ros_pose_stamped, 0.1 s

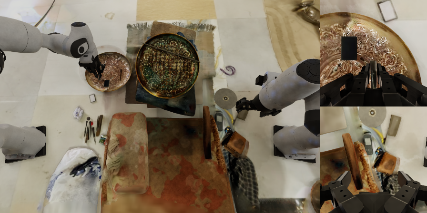R 74 -382 322, 1 1 -100, -23 -97 -1, 85. L 418 382 44, -30 0 -95, 0 100 0, 13. Camera -154 -23 1017, 34 1 -94, 0 -100 -1
right_pose: {position: {x: 0.0740, y: -0.3820, z: 0.3219}, orientation: {x: -0.993, y: 0.115, z: -0.007, w: 0.006}}
right_gripper: {position: 0.0849}
left_pose: {position: {x: 0.4177, y: 0.3818, z: 0.0441}, orientation: {x: 0.001, y: -0.988, z: -0.002, w: 0.153}}
left_gripper: {position: 0.0132}

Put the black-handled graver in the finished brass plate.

left_pose: {position: {x: 0.4181, y: 0.3808, z: 0.0443}, orientation: {x: -0.003, y: -0.988, z: 0.000, w: 0.151}}
left_gripper: {position: 0.0261}
